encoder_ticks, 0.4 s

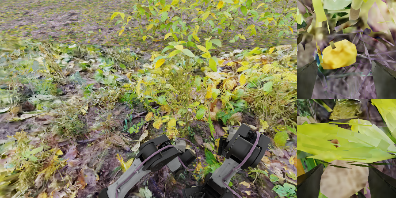R joints -52 91 19 23 -20 -22, 215 -429 99, 65 -27 -71, -38 -93 0, 58. L joints -68 140 66 22 -40 -39, 258 -159 14, 77 -19 -61, -25 -97 0, 71. Camera -197 80 987, 71 -10 -69, -14 -99 0
1456,3088,2269,2305,1816,1795,58,1276,3635,2793,2294,1597,1604,71

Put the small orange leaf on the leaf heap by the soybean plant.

1456,3088,2269,2305,1816,1795,51,1289,3650,2793,2301,1615,1613,65
